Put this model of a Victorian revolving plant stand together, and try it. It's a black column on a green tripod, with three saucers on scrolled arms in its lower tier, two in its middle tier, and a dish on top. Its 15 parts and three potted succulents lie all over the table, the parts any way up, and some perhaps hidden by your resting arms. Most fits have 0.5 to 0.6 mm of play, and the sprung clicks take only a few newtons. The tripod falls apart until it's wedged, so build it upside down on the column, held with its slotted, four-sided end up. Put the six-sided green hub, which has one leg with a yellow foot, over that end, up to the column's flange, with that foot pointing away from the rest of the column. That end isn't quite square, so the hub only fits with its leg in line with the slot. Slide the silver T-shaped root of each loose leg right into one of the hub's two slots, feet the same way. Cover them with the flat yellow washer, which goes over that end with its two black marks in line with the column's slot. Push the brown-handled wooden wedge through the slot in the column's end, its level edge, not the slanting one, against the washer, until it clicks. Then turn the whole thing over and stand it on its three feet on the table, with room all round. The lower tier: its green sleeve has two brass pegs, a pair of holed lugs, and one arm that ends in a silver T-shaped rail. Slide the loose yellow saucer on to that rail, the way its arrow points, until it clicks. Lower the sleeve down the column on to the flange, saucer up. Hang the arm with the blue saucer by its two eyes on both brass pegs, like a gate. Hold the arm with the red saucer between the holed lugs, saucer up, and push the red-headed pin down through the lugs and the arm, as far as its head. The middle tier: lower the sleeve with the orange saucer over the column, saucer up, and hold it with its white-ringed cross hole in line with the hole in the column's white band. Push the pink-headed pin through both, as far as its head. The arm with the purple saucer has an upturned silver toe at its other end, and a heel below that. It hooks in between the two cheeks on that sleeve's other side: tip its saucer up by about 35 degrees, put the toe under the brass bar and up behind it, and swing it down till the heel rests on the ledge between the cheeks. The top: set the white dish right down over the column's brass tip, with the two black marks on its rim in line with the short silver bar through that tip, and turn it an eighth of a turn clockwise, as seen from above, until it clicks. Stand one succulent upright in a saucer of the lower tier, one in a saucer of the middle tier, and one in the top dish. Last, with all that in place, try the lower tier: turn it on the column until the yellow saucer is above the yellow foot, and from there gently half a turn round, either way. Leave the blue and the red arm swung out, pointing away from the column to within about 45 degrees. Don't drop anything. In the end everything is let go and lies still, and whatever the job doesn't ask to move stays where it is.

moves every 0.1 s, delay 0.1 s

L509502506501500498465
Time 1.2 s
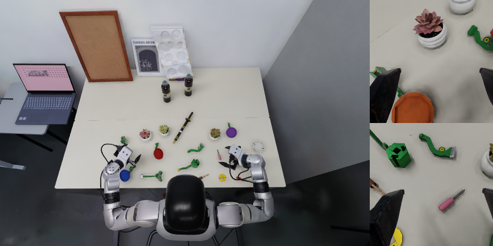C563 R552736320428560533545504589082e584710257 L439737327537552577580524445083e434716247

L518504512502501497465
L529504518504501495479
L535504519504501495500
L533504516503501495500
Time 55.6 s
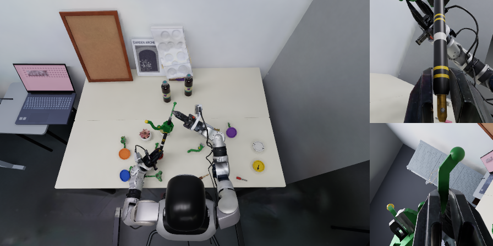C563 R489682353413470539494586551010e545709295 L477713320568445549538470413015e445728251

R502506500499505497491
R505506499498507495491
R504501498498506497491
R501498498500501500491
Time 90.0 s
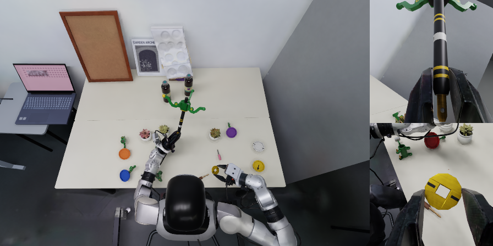C563 R537711295419547536540498592037e587686233 L496705339563441551526455415015e455729270

R488488501505490509490 L474490499506486503490
R490488503504491508490 L473491497506487504490
R487485505505489509490 L469494494506486505490
R488485506505490508490 L470496494506486504490
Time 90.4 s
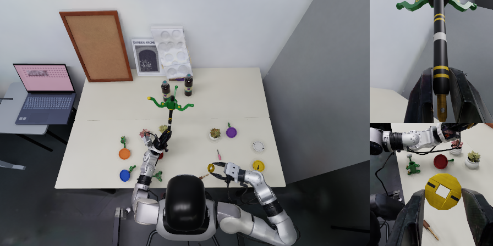C563 R531704297409533526524491597037e589686240 L483701339553439558545462419015e452729265

R486484509503489509490 L470494490509487506490
R483480513503487510490 L469496486511486508490
R488484512502490508490 L476497487509490507490
R489486516499494506490 L484497490508491506490
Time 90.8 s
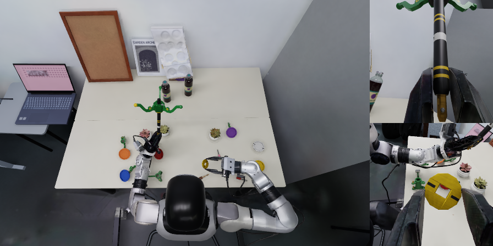C563 R524697300404525511507485599037e587677252 L473700336547435560559473424015e450729261

R484484520498494503490 L489498492507491507490
R478476527500493502490 L488499492507489508490
R487475525502498507490 L492500494505492507490
R480469522505496504490 L493500495505492507490
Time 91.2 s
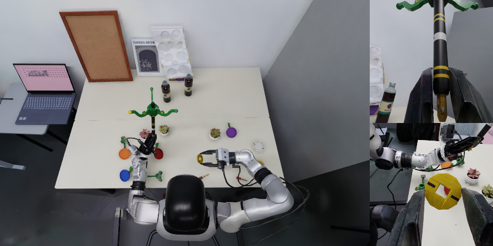C563 R519694306403524501499491600037e580664266 L469698334545433559568483428015e450730259

R476470520503494500490 L493500495505491508490
R474467517504498499490 L491501494506490509490
R484468512508501499490 L494502496503493507490
R491470507510501500490e502506501 L497503499501496504490
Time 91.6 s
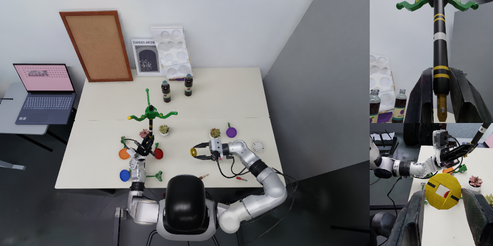C563 R512691310403525496495494600037e580668270 L467697332544431558574492433015e450730259

R499488504505501500490e502506501 L500504500e503502498
R501493505503501500490 L500504500
R500490504504501500490 L500504500
R502494504 L501503500
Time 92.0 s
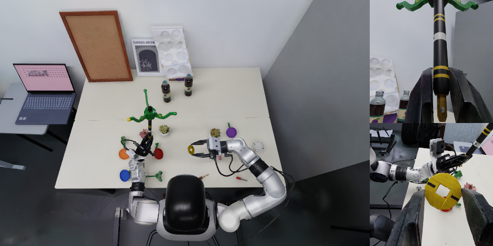C563 R510686311403525497494489599037e581670271 L466697332544431558576494435015e450730258

R502497503 L501503500
R501498502 L501502500
hold
hold
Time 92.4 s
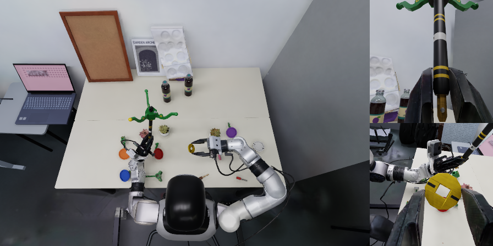C563 R511685312403525498495488599037e581670270 L466698332545433558576494435015e450730258

hold
hold
R509508496501501501490
R518516492501502502490
R523521484501503503490
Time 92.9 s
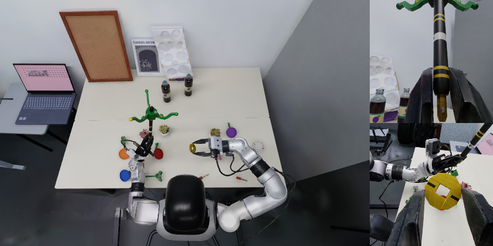C563 R514688311403524502499488599037e582670268 L466698332545433558576494435015e450730258

R523523479501502502490
R523522477501505502490
R520522474500506501490
R518520477499508500490
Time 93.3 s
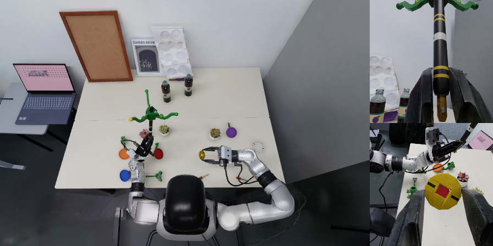C563 R523695306403523510507487599037e586671259 L466698332545433558576494435015e450730258

R514520478497507498490
R512518481496508496490
R512517481495508495490
R515510473496505493490
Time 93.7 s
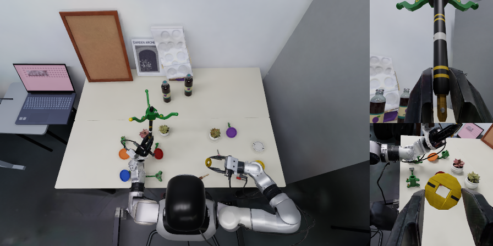C563 R531701300407528523520487597037e587669246 L466698332545433558576494435015e450730258

R516506465497501491490
R516502462498498490490
R515509463500495490490
R516517464501494490490
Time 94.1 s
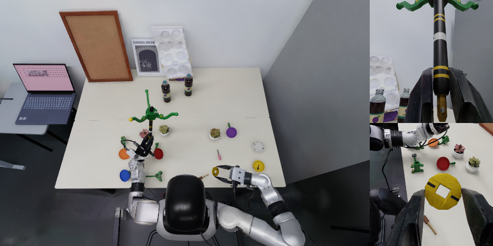C563 R537701290411538526522485596037e584668234 L466698332545433558576494435015e450730258

R517522464501494490490e490505473
R511517474500496494490e493506481
R508524481500496495490
R508534485500495495490
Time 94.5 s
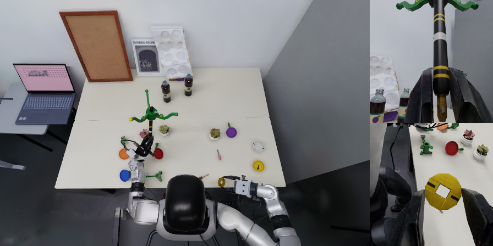C563 R543707280415547523514478597037e581670225 L466698332545433558576494435015e450730258

R510541486502495494490
R506531489500496496490
R502532495499497496490
R499535502499496496490
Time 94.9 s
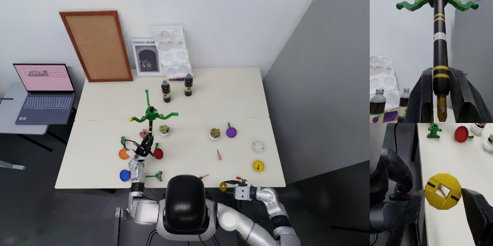C563 R546717279418553522509473596037e583673226 L466698332545433558576494435015e450730258

R498542505499495495490
R499532501497497497490
R496531503497498497490e507509521
R493532508497498496490e507507531
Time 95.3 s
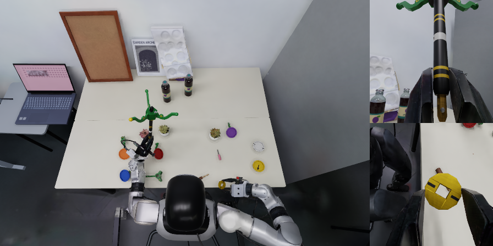C563 R547729283421558521503470595037e587676237 L466698332545433558576494435015e450730258

R491539513496497494490
R495533504494498496490
R494526508493498495490
R491524512490499495490
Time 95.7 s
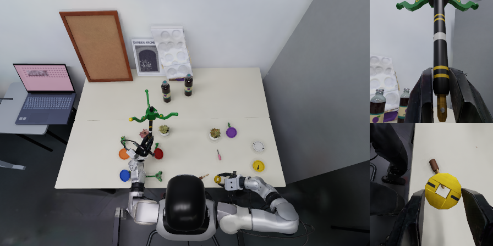C563 R544737291424562519496467594037e589679249 L466698332545433558576494435015e450730258

R489530516486497492490
R491528501484497493490
R491524505486496490490
R489519513489495488490
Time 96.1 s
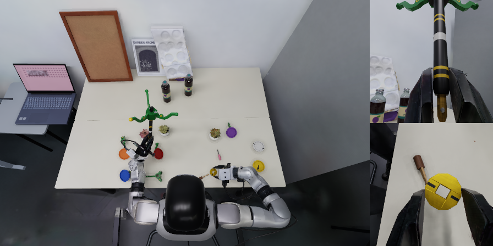C563 R540743300427567513492473596037e590693253 L466698332545433558576494435015e450730258

R483516524490494488490
R491517512490496489490
R489519509491497489490
R484519511492496489490
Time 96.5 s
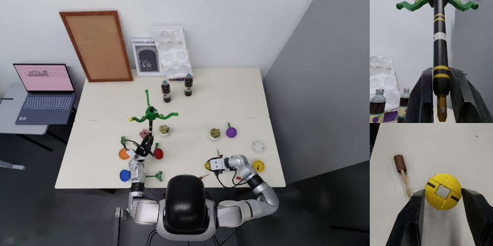C563 R534746308433574503485483597037e586702265 L466698332545433558576494435015e450730258

R476517517493495489490
R485515511494497490490
R491512509495499490490
R490507509497498491490
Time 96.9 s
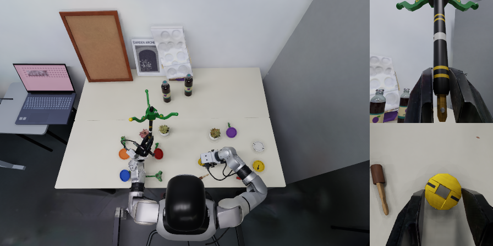C563 R526751315441580494480493598037e578707277 L466698332545433558576494435015e450730258

R487503510498497492490
R492503508497498493490
R494502506498499494490
R495501505499499495490
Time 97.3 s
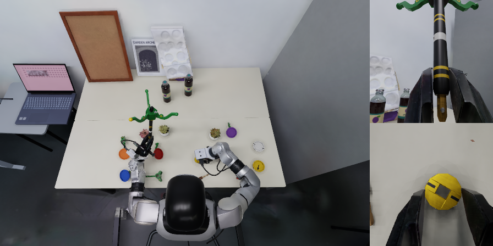C563 R522752319445583491478496597037e573707282 L466698332545433558576494435015e450730258

R496500504500498496490
R496500504500498496490
R496499505500498496490
R495499505500498497490
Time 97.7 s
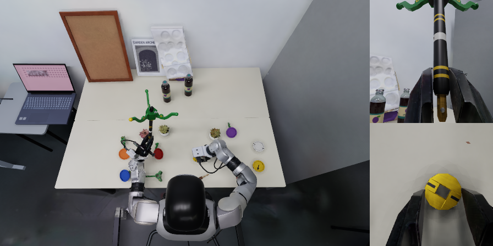C563 R520752321449585489477499597037e570707286 L466698332545433558576494435015e450730258

R497499504500498497490
hold
hold
R501498500
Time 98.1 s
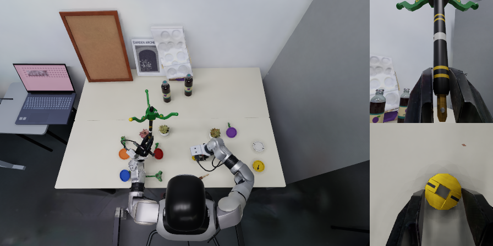C563 R519752322450586488477501597037e568707287 L466698332545433558576494435015e450730258

R500498500
R500498499
hold
hold
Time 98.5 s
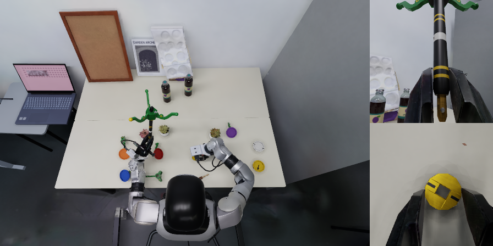C563 R519752321451586488476500597037e568707287 L466698332545433558576494435015e450730258

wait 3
R500503500
R499506499
R499506500
R499508499
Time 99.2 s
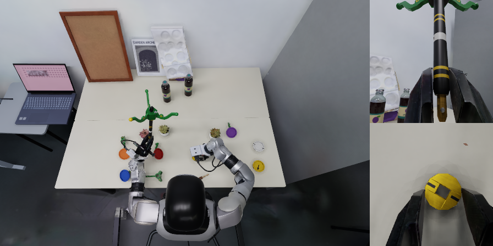C563 R519753321452587488475500597037e568707287 L466698332545433558576494435015e450730258

R499510498
R499509498
R500507499
R500507499
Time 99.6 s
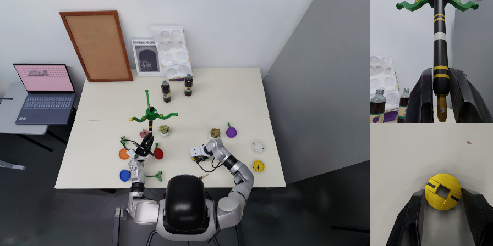C563 R519755321452587488475500597037e568708287 L466698332545433558576494435015e450730258

R500507499
R499508498
R499506499
R499504498
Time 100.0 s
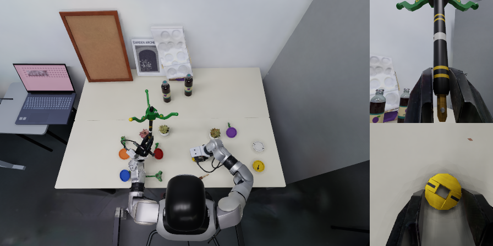C563 R519756321452587488475500597037e567708287 L466698332545433558576494435015e450730258

R500503499
R500502499
R500502499
R500502499
R500502499
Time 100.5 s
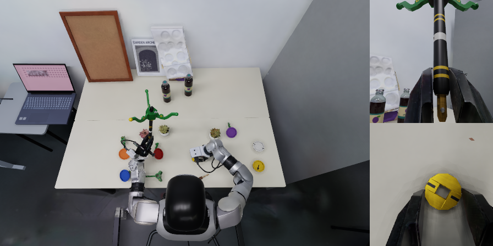C563 R519757321452587488475500597037e567709287 L466698332545433558576494435015e450730258

hold
hold
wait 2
R499500500501500499526
R499500500501500499526
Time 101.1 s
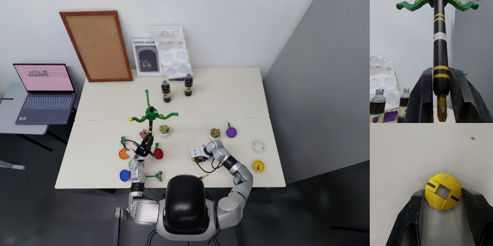C563 R519757321451587488476500597040e567709287 L466698332545433558576494435015e450730258

R500500499500500499521
hold
hold
hold
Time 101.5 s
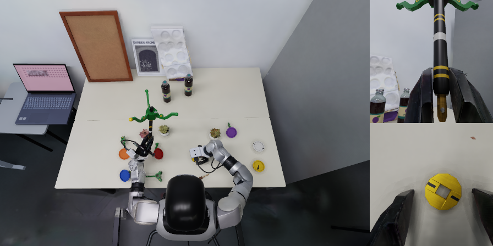C563 R519757321452587488476500597061e567709287 L466698332545433558576494435015e450730258

hold
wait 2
R505491502
R509482503
R510477504501500499510
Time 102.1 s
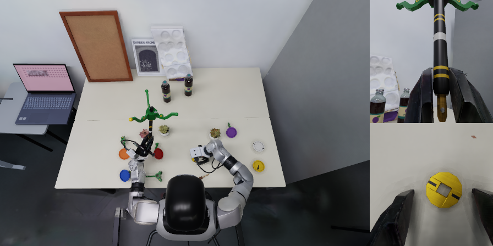C563 R520756321453587488475500597061e568708287 L466698332545433558576494435015e450730258

R508476503501500498510
R504482502502500492506
R499488501503500487500
R498493499503500483500
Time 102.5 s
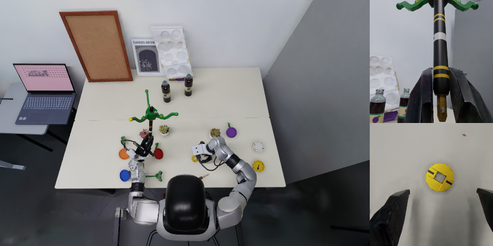C563 R522749322458590489475500597071e569704288 L466698332545433558576494435015e450730258

R500496498503500481500
R502498499502501487500e492486510
R503501500501501493500e497491505
R503502500
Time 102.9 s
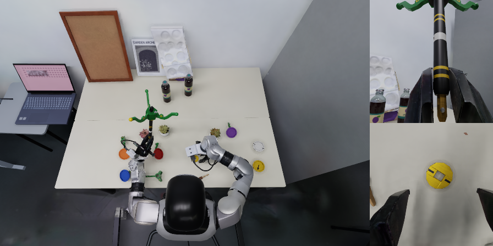C563 R522746322476597492473501596071e565699293 L466698332545433558576494435015e450730258

hold
hold
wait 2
R499505501
R498511501500501501500
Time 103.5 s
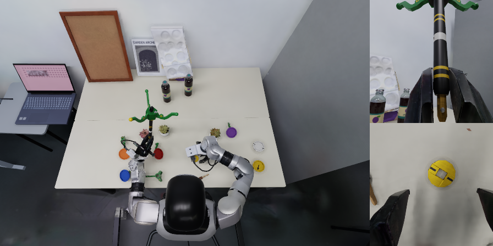C563 R522747322476597492474502596071e565699293 L466698332545433558576494435015e450730258

R497516501
R497518500499501501500
R497516500
R498514500
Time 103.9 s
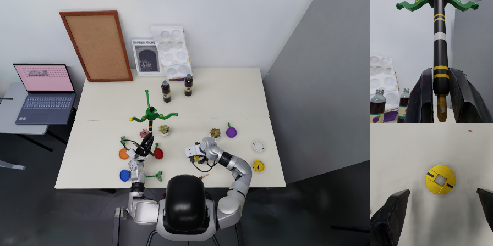C563 R520752322474596491476503597071e564702293 L466698332545433558576494435015e450730258

R498511499
R499511499
R499511499
R498511499
